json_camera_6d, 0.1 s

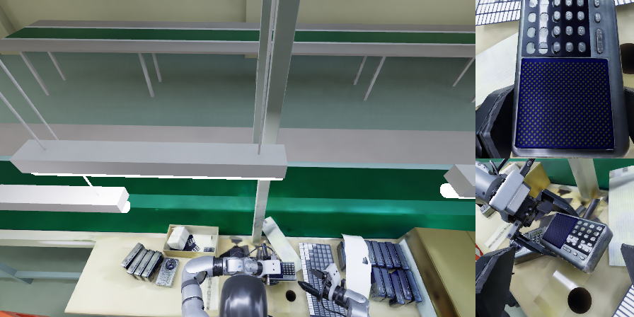R 251 431 849, -73 -16 66, 68 -14 72, 80. L 158 459 949, 77 36 53, -2 84 -55, 70. Camera 1073, 0 -69 -72
{"right": {"position": [0.251, 0.431, 0.849], "rotation": [0.018, -0.977, -0.214, 0.683, -0.145, 0.716], "gripper": 0.080}, "left": {"position": [0.158, 0.459, 0.949], "rotation": [0.641, -0.411, -0.649, -0.018, 0.837, -0.547], "gripper": 0.070}}

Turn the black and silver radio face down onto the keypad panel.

{"right": {"position": [0.251, 0.431, 0.849], "rotation": [0.018, -0.977, -0.213, 0.683, -0.144, 0.716], "gripper": 0.080}, "left": {"position": [0.149, 0.444, 0.940], "rotation": [0.609, -0.270, -0.746, -0.042, 0.928, -0.371], "gripper": 0.030}}
